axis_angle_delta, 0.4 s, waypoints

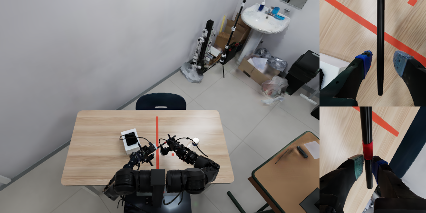R 339 -76 127, 62 32 -71, 60 39 70, 11. L 258 44 140, 47 -45 -76, -81 -55 -18, 31. Camera -197 29 1374, 56 -3 -83, -2 -100 3

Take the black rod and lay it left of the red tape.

right position: 0.0 0.0 0.0; gripper: 0.0
left position: 1.2 -1.1 -1.6; rotation: -0.01 -0.73 0.68 0.7; gripper: 3.0
